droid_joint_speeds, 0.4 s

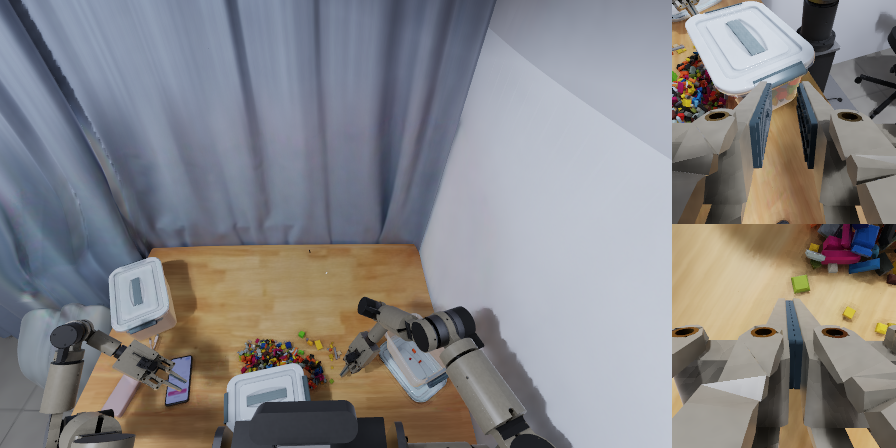R joints -3 109 93 42 -146 -56 59, 350 -95 51, -25 47 -85, 88 48 0, 0. L joints -110 -48 85 -103 -113 118 67, 265 407 231, -30 -79 -54, -94 35 -1, 16. Camera -84 -34 1258, 70 -3 -71, -3 -100 2

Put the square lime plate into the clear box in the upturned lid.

[-0.22, 0.20, -0.03, -0.36, -0.11, -0.09, 0.17, 0.70, 0.00, 0.00, 0.00, 0.00, 0.00, 0.00, 0.00, 0.79]
